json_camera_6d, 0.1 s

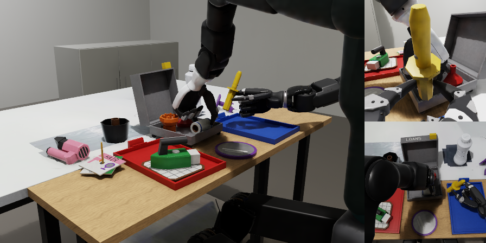R 148 -70 1056, -90 17 -40, -43 -23 87, 19, tips 20 73 204, 16 114 201, 3 69 135, -20 76 137, -43 84 138. L 69 7 1038, 39 87 30, -73 9 68, 45, tips 6 82 186, 9 147 182, 20 97 133, 42 104 129, 65 111 125. Camera 349, 0 -96 -29
{"right": {"position": [0.148, -0.070, 1.056], "rotation": [-0.057, -0.959, -0.278, -0.432, -0.228, 0.872], "gripper": 0.019, "thumb": [0.020, 0.073, 0.204], "index": [0.016, 0.114, 0.201], "middle": [0.003, 0.069, 0.135], "ring": [-0.020, 0.076, 0.137], "little": [-0.043, 0.084, 0.138]}, "left": {"position": [0.069, 0.007, 1.038], "rotation": [-0.565, 0.478, -0.672, -0.729, 0.092, 0.678], "gripper": 0.045, "thumb": [0.006, 0.082, 0.186], "index": [0.009, 0.147, 0.182], "middle": [0.020, 0.097, 0.133], "ring": [0.042, 0.104, 0.129], "little": [0.065, 0.111, 0.125]}}

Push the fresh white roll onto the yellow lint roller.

{"right": {"position": [0.148, -0.070, 1.056], "rotation": [-0.057, -0.959, -0.279, -0.432, -0.228, 0.872], "gripper": 0.000, "thumb": [0.020, 0.073, 0.204], "index": [0.016, 0.114, 0.201], "middle": [0.003, 0.069, 0.135], "ring": [-0.020, 0.076, 0.137], "little": [-0.043, 0.084, 0.138]}, "left": {"position": [0.069, 0.007, 1.038], "rotation": [-0.565, 0.479, -0.672, -0.728, 0.093, 0.679], "gripper": 0.005, "thumb": [0.006, 0.084, 0.185], "index": [0.010, 0.141, 0.181], "middle": [0.020, 0.097, 0.133], "ring": [0.042, 0.104, 0.129], "little": [0.065, 0.111, 0.125]}}
